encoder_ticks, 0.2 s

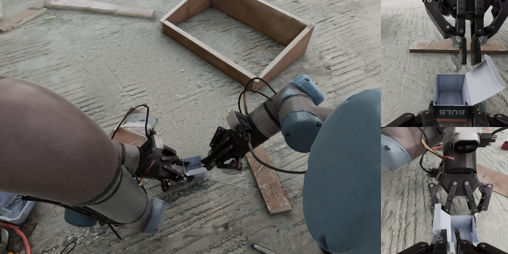R joints 76 -74 119 -113 -49 60, 473 -37 78, -12 70 -71, 99 17 0, 12. L joints 71 -53 129 -199 -134 -131, 489 17 19, 14 -78 -61, -99 -17 0, 45. Camera 59 38 759, 62 -4 -78, -7 -100 0
2915,1207,3401,758,1491,2727,12,2856,1450,3518,-214,520,553,45

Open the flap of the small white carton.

2912,1201,3412,757,1488,2722,12,2856,1450,3518,-214,520,553,11
